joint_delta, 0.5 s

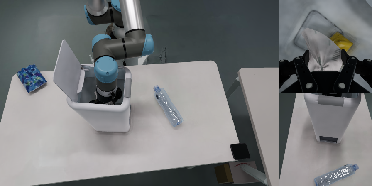R joints 124 -106 -97 -66 83 -22, 573 190 154, 8 -8 -99, 83 -55 11, 70. Camera 848 454 1000, -42 -16 -89, -39 92 1

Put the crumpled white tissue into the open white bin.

R500500500500500500518
